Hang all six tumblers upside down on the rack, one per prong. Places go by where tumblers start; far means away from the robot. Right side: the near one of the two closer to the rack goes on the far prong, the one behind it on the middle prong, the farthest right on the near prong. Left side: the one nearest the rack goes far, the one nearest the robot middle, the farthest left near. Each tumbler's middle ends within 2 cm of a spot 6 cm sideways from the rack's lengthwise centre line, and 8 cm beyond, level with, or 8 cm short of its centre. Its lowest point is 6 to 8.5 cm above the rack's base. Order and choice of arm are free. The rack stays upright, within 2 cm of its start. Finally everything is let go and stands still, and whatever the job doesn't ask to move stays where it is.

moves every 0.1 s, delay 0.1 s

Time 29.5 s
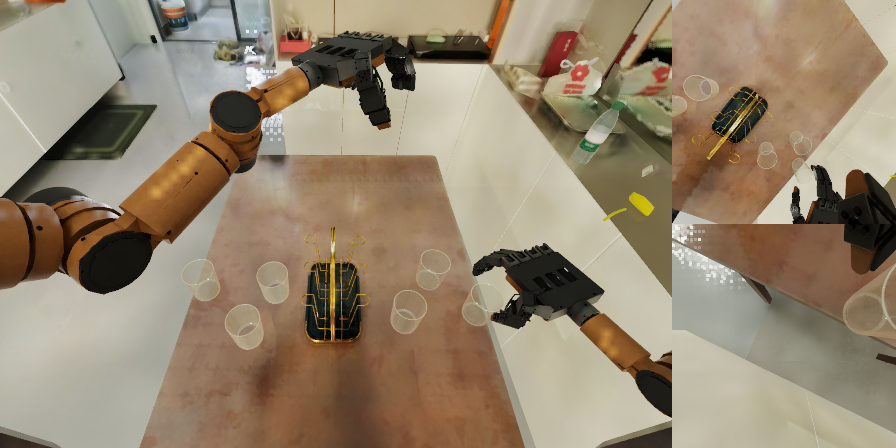C548 R599672342485599494470490405105e664613229 L525582401544589489517504598105e420590315 E500549

R499510500
R500510500
R500513500
R500514500
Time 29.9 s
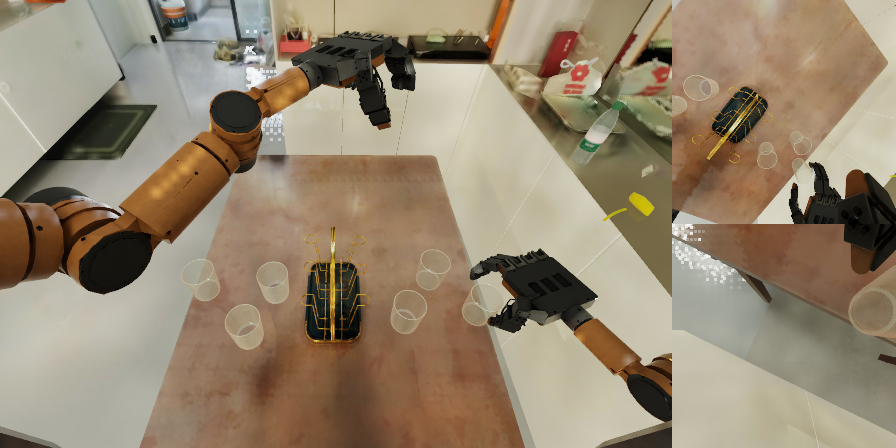C548 R599677342485599494470490405105e663614230 L525582401544589489517504598105e420590315 E500549

R500513500
R499510500
R498508503500500500485
R498508507500500500485
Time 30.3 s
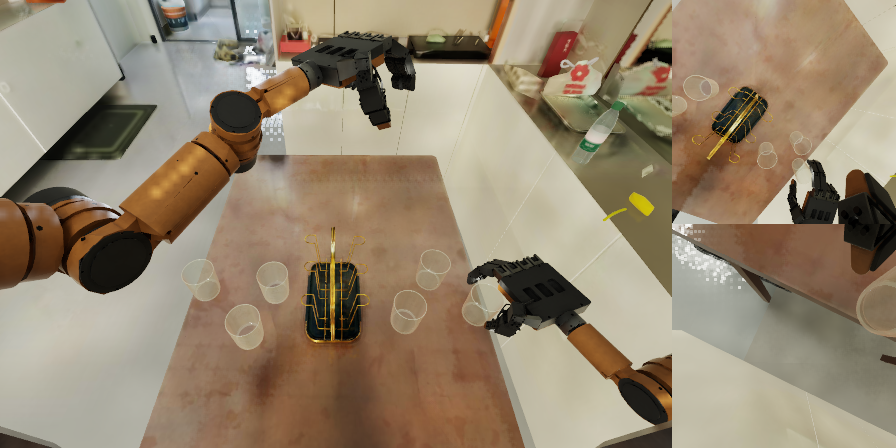C548 R598682343485599494469490405098e662616231 L525582401544589489517504598105e420590315 E500549

R499504505500500500460
R500500501500500500460
R500500500500500500481
R500500500500500500495
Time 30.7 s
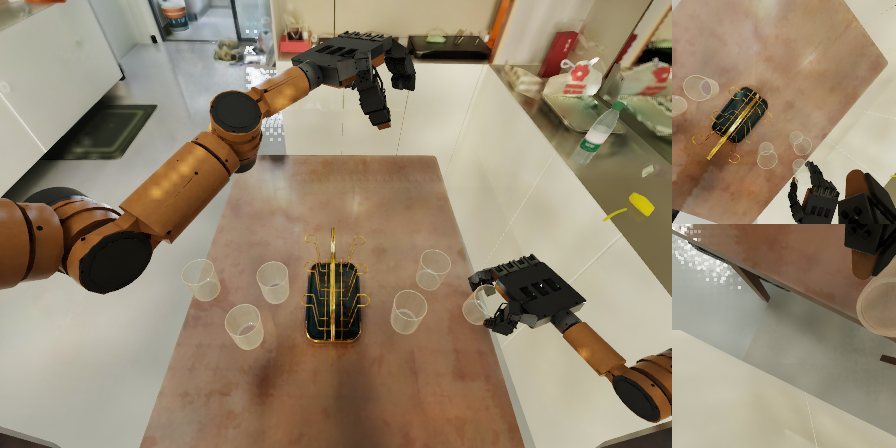C548 R598684344485599494469490405048e661617233 L525582401544589489517504598105e420590315 E500549

hold
hold
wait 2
R500494500
R500488500
